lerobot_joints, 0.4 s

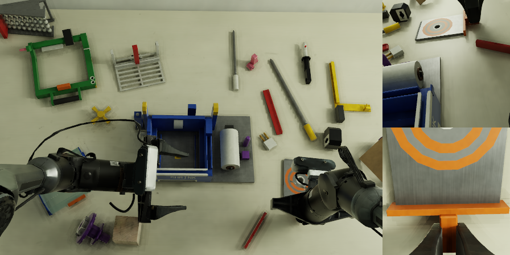R joints 13 87 -27 0 35 17, 182 -267 21, 0 -1 -100, -10 -99 1, 12. L joints -28 108 -35 72 -58 -9, 230 -3 98, 7 -91 -41, -97 3 -24, 98. Camera 3 2 849, 42 -3 -91, 0 -100 4
{"right_j1.pos": 12.9, "right_j2.pos": 86.5, "right_j3.pos": -26.8, "right_j4.pos": -0.2, "right_j5.pos": 35.3, "right_j6.pos": 16.8, "right_grip.pos": 12, "left_j1.pos": -27.9, "left_j2.pos": 107.8, "left_j3.pos": -35.3, "left_j4.pos": 72.3, "left_j5.pos": -57.8, "left_j6.pos": -9.2, "left_grip.pos": 99}

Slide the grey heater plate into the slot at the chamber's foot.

{"right_j1.pos": 12.9, "right_j2.pos": 82.9, "right_j3.pos": -29.0, "right_j4.pos": -0.2, "right_j5.pos": 41.2, "right_j6.pos": 16.7, "right_grip.pos": 0, "left_j1.pos": -27.9, "left_j2.pos": 107.8, "left_j3.pos": -35.3, "left_j4.pos": 72.3, "left_j5.pos": -57.8, "left_j6.pos": -9.2, "left_grip.pos": 100}
